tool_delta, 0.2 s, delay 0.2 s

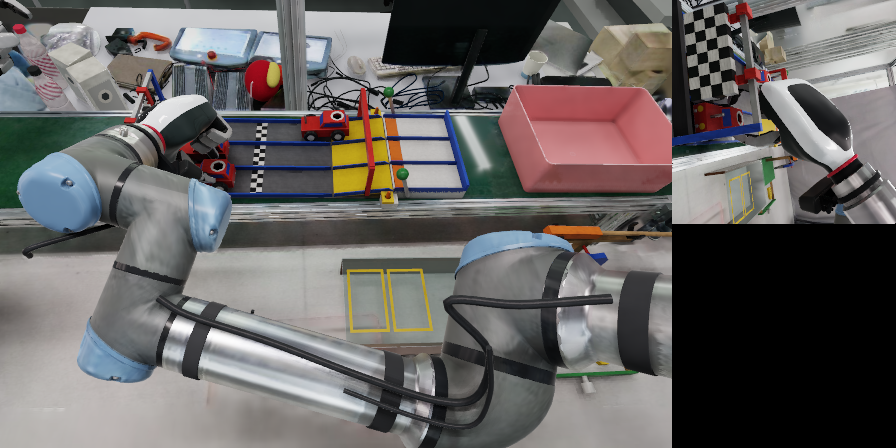R -218 568 477, 11 99 0, -3 0 100, 48, tips -19 107 197, -17 169 198, -17 126 121, -38 126 106, -58 118 91. L -478 346 556, 98 -16 12, -12 0 99, 54, tips 6 102 198, 2 169 198, 8 123 121, 30 123 107, 51 116 93. Camera 823, 4 85 52, 100 -5 0

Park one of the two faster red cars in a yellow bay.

R502498501500500500510t500501500i500499500m500500500r500500500 L500500500500500500505t500500500r500500500
